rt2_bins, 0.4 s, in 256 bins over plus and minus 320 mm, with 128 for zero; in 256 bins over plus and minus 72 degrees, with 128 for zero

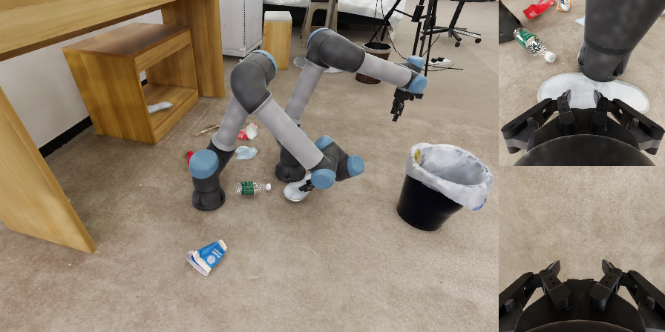R 0 -832 182, 1 3 -100, -75 67 2, 85. L -139 -206 43, 60 25 -76, 39 -92 0, 50. Camera -853 399 885, 71 -32 -63, -41 -91 0

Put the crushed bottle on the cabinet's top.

0 128 128 128 128 128 128 0 129 128 127 128 128 128 105
